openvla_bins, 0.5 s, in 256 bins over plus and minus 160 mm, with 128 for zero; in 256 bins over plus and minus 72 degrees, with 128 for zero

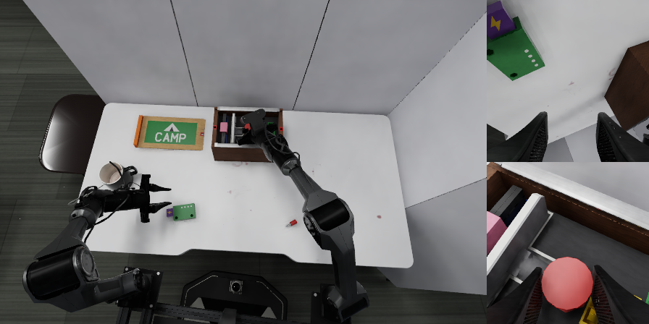R 23 -120 986, -31 -36 88, 90 -40 16, 36. L -248 110 889, 68 1 73, 2 -100 -2, 37. Camera 996, 0 -38 -93

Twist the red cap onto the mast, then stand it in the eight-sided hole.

127 132 139 128 128 128 0 128 128 128 128 128 128 98
